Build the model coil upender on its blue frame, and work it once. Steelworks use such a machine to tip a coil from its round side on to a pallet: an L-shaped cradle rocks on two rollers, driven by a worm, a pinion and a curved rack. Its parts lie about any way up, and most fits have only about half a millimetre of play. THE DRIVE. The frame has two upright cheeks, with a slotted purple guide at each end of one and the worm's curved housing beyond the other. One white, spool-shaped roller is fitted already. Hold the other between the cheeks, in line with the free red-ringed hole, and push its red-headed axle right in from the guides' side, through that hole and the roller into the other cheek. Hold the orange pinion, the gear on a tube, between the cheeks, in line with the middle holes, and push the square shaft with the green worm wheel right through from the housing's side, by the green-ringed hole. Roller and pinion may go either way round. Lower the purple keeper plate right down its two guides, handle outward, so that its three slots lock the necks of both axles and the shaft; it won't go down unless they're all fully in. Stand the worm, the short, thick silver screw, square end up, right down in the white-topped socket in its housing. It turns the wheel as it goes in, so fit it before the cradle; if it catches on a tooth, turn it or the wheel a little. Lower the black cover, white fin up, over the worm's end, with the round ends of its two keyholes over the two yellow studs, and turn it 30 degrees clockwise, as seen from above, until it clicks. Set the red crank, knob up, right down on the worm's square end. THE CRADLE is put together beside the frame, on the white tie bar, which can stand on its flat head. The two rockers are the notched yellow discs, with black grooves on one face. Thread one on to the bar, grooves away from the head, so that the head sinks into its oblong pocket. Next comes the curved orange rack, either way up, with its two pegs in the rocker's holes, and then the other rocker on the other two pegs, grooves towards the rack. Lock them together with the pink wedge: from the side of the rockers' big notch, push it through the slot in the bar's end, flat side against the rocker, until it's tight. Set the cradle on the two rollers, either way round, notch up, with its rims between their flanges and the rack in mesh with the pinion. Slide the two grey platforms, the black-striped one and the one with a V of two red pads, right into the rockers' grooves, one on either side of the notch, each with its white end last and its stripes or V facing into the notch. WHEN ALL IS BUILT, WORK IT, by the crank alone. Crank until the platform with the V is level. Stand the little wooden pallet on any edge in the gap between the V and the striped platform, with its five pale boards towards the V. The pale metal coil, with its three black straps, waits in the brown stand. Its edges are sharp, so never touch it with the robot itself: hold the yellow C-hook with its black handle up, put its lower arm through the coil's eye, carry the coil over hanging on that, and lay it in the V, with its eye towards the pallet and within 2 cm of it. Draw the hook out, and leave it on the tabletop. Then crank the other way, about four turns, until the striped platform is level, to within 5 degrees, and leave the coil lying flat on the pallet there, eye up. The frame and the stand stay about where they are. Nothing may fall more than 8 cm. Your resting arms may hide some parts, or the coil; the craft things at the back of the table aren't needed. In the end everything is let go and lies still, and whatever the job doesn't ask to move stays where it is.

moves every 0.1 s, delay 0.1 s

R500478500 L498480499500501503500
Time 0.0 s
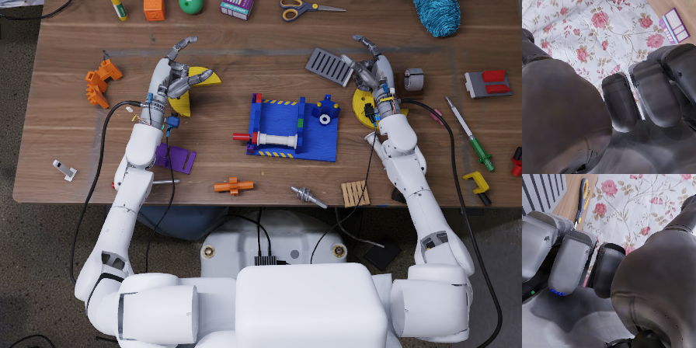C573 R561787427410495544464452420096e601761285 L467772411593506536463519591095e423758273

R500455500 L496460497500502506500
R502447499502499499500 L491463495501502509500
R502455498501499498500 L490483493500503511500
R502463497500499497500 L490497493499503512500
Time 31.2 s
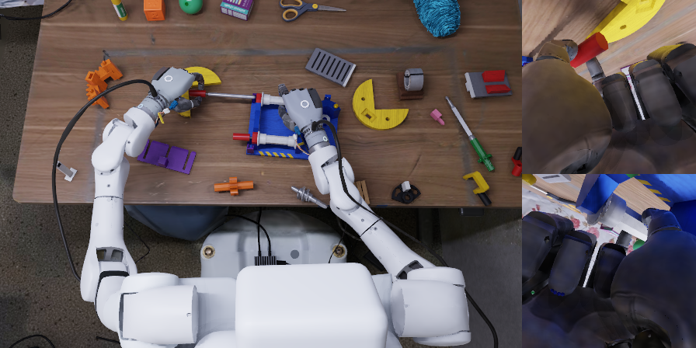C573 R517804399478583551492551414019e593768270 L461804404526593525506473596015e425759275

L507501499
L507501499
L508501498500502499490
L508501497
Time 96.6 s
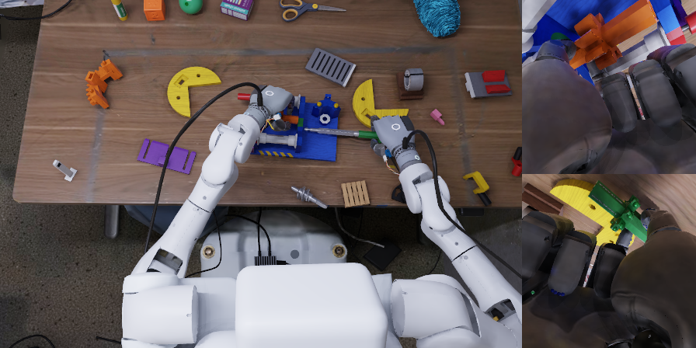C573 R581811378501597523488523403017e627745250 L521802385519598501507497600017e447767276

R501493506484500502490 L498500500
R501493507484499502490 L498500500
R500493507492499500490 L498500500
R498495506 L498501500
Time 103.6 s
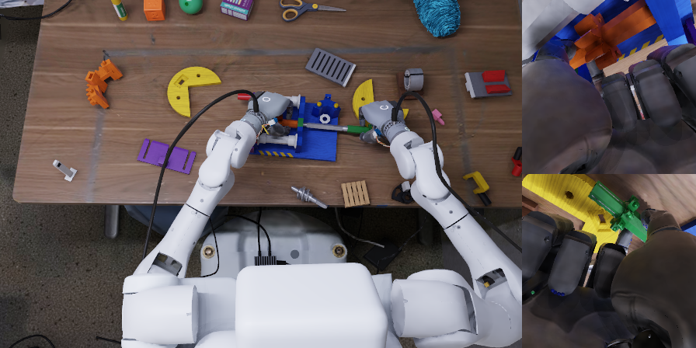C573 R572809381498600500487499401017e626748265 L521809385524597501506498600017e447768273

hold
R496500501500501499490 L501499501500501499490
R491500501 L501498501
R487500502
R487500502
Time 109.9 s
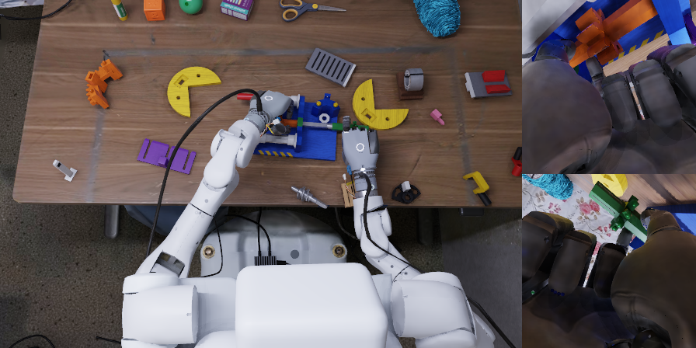C573 R561810382510570570486571431017e606762248 L521809386521598501505498600017e448768274

R476498499500497502490 L502501499
R484498500 L502501499
R486499500 L502501499
R484499500 L502501499
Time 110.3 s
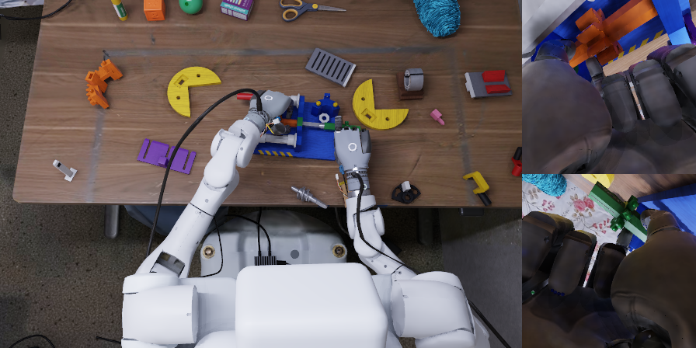C573 R557810382508571570486571431017e604763249 L521809386520598501504498600017e448768274

R481498500 L502501499
R482498499500497502490 L502501499
R483498499500497502490 L502501499
R484498498500497502490 L502501499
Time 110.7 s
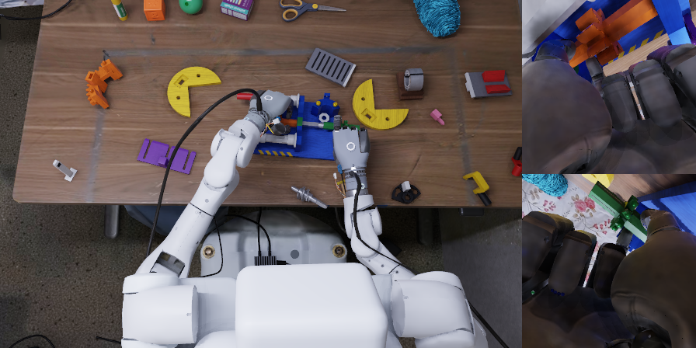C573 R556810383509570570486571431017e603764249 L521808386520598501504498600017e448768274

R484498498500497502490 L502501499
R484498498500497502490 L502501499
R484498498500497502490 L502501499
R484498498500497502490 L502501499
R485498498500496502490 L502501499
R485498499500496502490 L502501499
R485498499500497502490 L502501499
R485498498500497502490 L502501499
R485498498500497501490 L502501499
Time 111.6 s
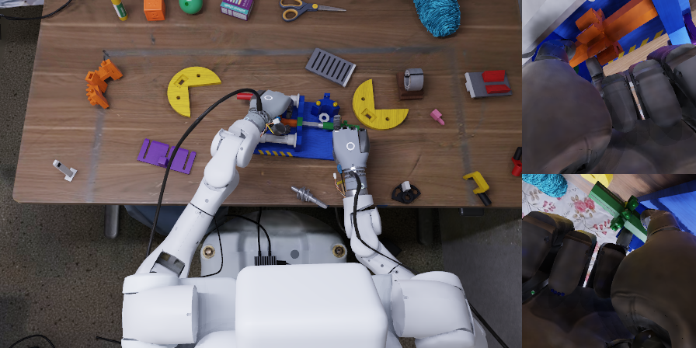C573 R556810383509571570485571431017e603764249 L521808386520598501504498600017e448768274

R485498498500497501490 L502501499
R485498498500497502490 L502501499
R486498498500497502490 L502501499
R486498498500497502490 L502501499
R486498498500497502490 L502501499
R486498498500497502490 L502501499
R486498498500497502490 L502501499
R486498498500497502490 L502501499
R486498498500497502490 L502501499
R486498498500497502490 L502501499
R486498498500497501490 L502501499
R490498498500497501490 L502501499
R494498497500497502490 L502501499
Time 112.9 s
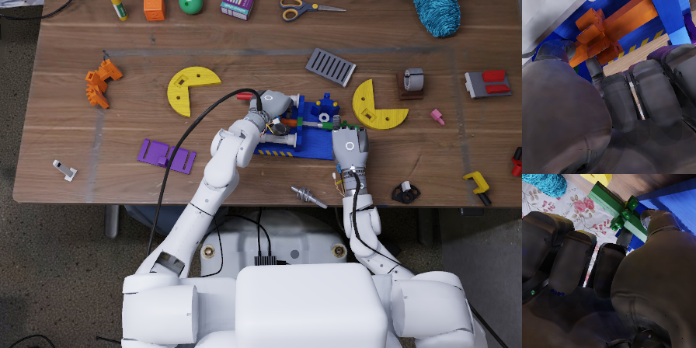C573 R555810383509571570485570431017e603764249 L521808386520598501504498600017e448768274

R497498497501497502490 L502501499
R497498497 L502501499
R500498498 L502501499
R503498498 L501501499
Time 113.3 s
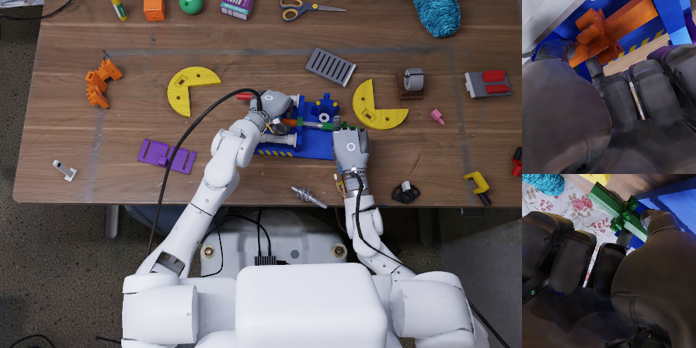C573 R555810382507571570485570431017e604763249 L522809386520598501504498600017e448768274

R505499498
R507499498
R507499499
R507499500
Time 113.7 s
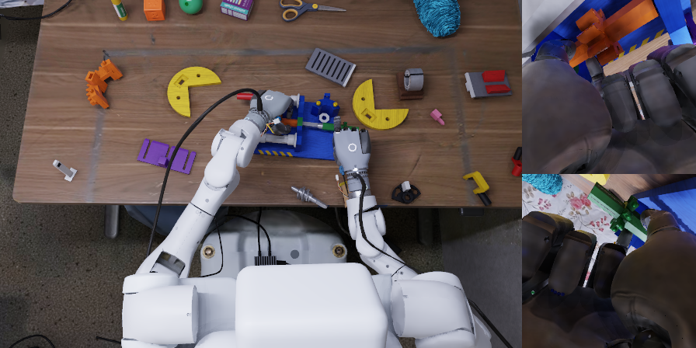C573 R555809381505571571486570430017e605763248 L522809386520598502504498600017e449768274

R506500500
R506500500
R506500500
R506500500
R506500500
R506500500
R506500500
R506500500
R506500500
R506500500
R506500500
R506500500 L501500499500499500490
R506500500 L500500499500498501490
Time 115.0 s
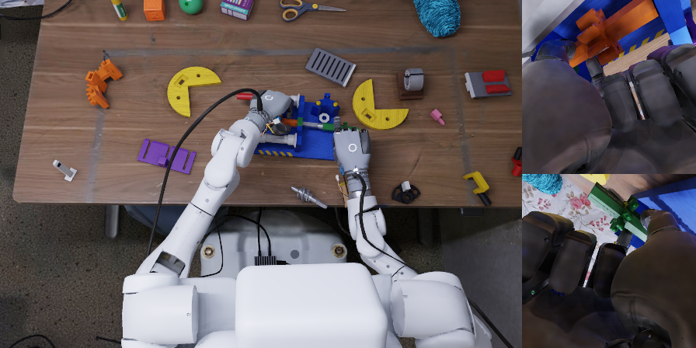C573 R555809381505571571486570430017e605763248 L522809386520598502504498600017e449768274

R506500500
R506500500
R506500500
R506500500
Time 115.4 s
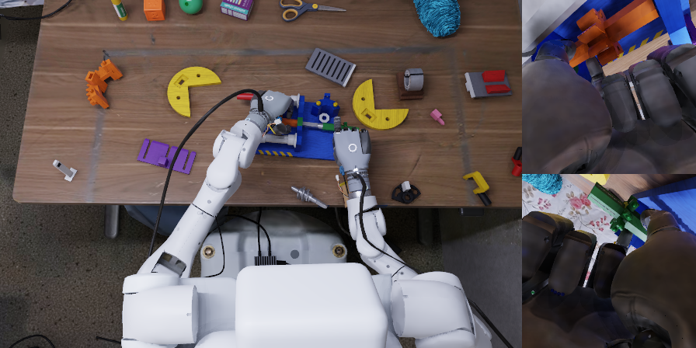C573 R555809381505571571486570430017e605762248 L522809386520598502503497600017e449768274

R506500500
R506500500
R506500500
R506500500
R506500500
R506500500
R506500500
R506500500
R506500500
R506500502499499499490
R506501504499498500490
R506501503
R505500502
R505500501
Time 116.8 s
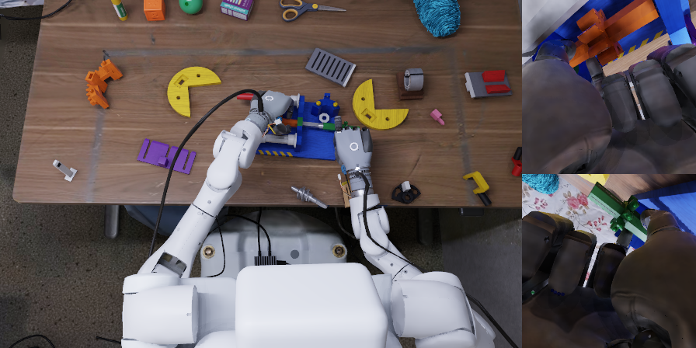C573 R556810382503571570488570429017e607762249 L522808386520598502503498600017e449768274

R505500501
R505499501
R505499501
R505500501
R505500501
R505500501
R504500501
R504500501
R504499501
R504499501
R501500502
R498500502
R495499502 L500500500500500499490
R495499502
R492499502
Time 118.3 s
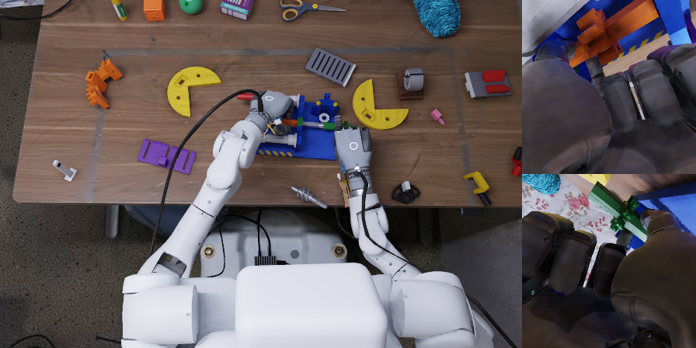C573 R556810382505571570488570430017e606762249 L522808386520598502503498600017e449768273

R489499501
R486499501
R486498501
R487498500
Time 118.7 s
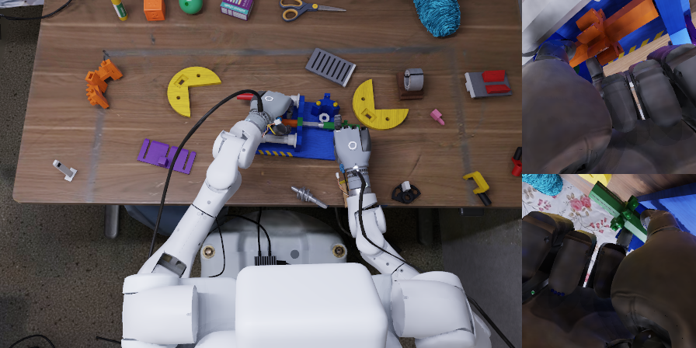C573 R556810383506571570487570430017e605763250 L522808385520598502503498600017e449768273

R487498499500497501490
R487498499500497501490
R487498499500497501490
R487498499500497501490
R487498499500497501490
R487498499500497501490
R487498499500497501490
R487498499500497501490
R487498499500497501490
R487498499500497501490
R487498499500497501490
R487498499500497501490
R491497498500500500490 L500501502
R494497497499502498490 L500501503
R497497497499503498490 L500501504500501499490
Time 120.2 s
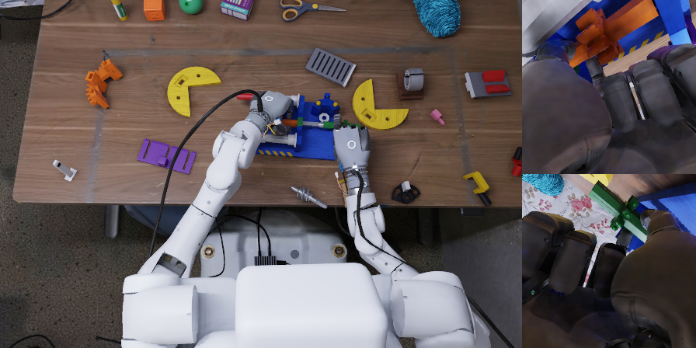C573 R556810383509571569487570430017e604763250 L522808385520598502503498600017e449768273

R498498497 L500501504
R498499498 L500501503
R498499499 L500500503
R498499500 L500501502
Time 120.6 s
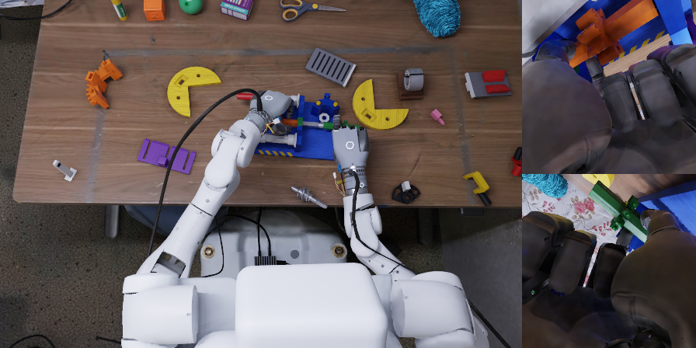C573 R556810382511572569487570429017e604763249 L522809386521598501504498600017e449768274

R498499500 L500501501
R498499500
R498499500 L500500500
R498499500 L500499500
R498499500 L500498501
R498499500 L500499502
R498499500 L500499503
R498499500 L500499503
L500500502
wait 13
R502499499
R506499499
R507500499
R509500499
R512500499
